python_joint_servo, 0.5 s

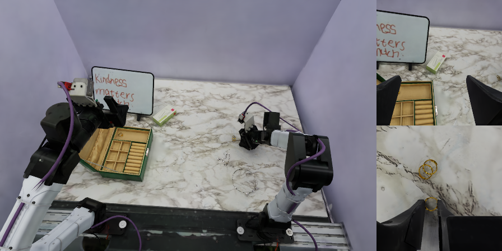R joints -4 102 50 -6 -32 -42, 377 -261 18, 48 49 -73, 72 -69 1, 19. L joints -16 42 58 -23 -3 -14, 274 231 364, 97 -21 -14, -18 -96 23, 87. Camera -159 -5 900, 57 0 -82, 4 -100 3
right.servo_j([-0.069, 1.777, 0.879, -0.113, -0.553, -0.726])
right.gripper.move(0.019)
left.servo_j([-0.271, 0.726, 1.013, -0.409, -0.044, -0.249])
left.gripper.move(0.087)

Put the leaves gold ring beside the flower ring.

right.servo_j([-0.045, 1.648, 0.857, -0.107, -0.549, -0.712])
right.gripper.move(0.013)
